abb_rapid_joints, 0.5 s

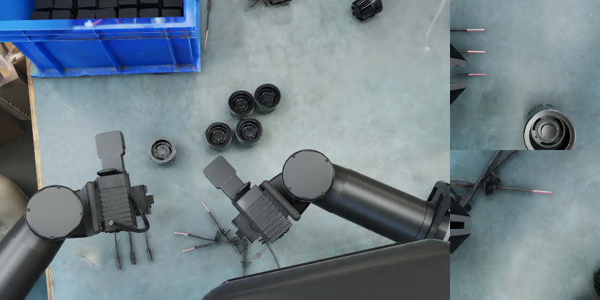R joints -17 -19 56 -93 -104 67 -78, 218 -22 55, -1 1 -100, 51 -86 -2, 8. L joints -12 45 -45 -101 108 47 66, 301 207 63, 9 0 -100, 1 -100 0, 19. Camera 164 47 955, 24 -5 -97, -19 -98 0
T_ROB_R: MoveAbsJ [-17.0,-19.3,56.0,-92.5,-103.8,67.0,-77.9], vmax, fine, tool0;
T_ROB_R: g_MoveTo 8.4;
T_ROB_L: MoveAbsJ [-12.4,44.8,-44.5,-100.6,108.1,46.9,66.4], vmax, fine, tool0;
T_ROB_L: g_MoveTo 18.9;

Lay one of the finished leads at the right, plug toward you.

T_ROB_R: MoveAbsJ [-40.0,-26.9,83.0,-104.2,-71.7,83.7,-28.2], vmax, fine, tool0;
T_ROB_R: g_MoveTo 0.0;
T_ROB_L: g_MoveTo 19.8;
